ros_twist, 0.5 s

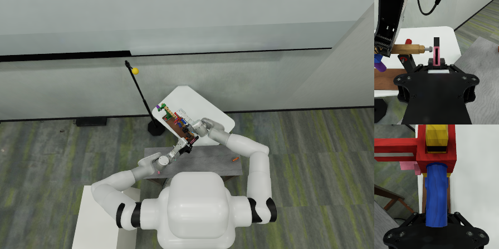R 505 29 175, 39 33 -86, 66 -76 1, 16. L 387 0 187, 58 -65 -50, -75 -67 -1, 12. Camera 37 14 1368, 38 0 -93, -4 -100 -2

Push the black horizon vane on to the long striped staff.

right_twist: {linear: {x: 0.000, y: 0.000, z: 0.000}, angular: {x: 0.00, y: 0.00, z: 0.00}}
right_gripper: {position: 0.000}
left_twist: {linear: {x: 0.011, y: 0.009, z: 0.000}, angular: {x: 0.00, y: 0.00, z: 0.00}}
left_gripper: {position: 0.000}
